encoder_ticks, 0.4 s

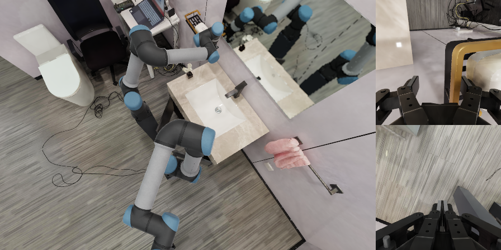R joints -320 -108 117 -99 -90 17, -187 -581 804, 0 0 -100, -40 92 0, 1. L joints -188 -61 81 -120 -67 -183, 737 385 742, 21 37 -91, 0 93 38, 60. Camera 62 -388 1848, 15 25 -96, 86 -51 0
-1591,820,3379,922,1023,2238,1,-86,1353,2966,687,1288,-36,60

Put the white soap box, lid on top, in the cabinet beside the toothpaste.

-1591,820,3379,922,1023,2238,0,-70,1357,2965,678,1285,-20,60
